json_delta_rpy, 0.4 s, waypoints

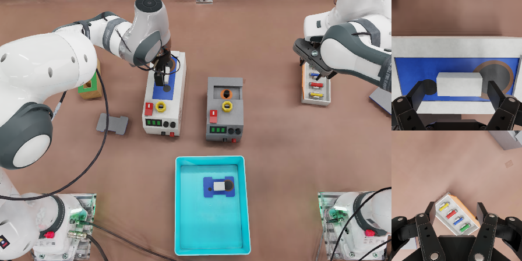R 423 -330 282, 0 0 -100, 76 65 0, 62. L 496 155 139, -1 1 -100, 100 -8 -1, 88. Camera -38 27 1054, 32 1 -95, -1 -100 -1

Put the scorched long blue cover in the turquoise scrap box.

{"right": {"position": {"x": 0.0, "y": -0.2, "z": 0.3}, "rotation": {"roll": -0.1, "pitch": 0.0, "yaw": 0.0}}, "left": {"position": {"x": 3.1, "y": -2.1, "z": -8.9}, "rotation": {"roll": -0.2, "pitch": 0.0, "yaw": -0.4}, "grip": 0.54}}
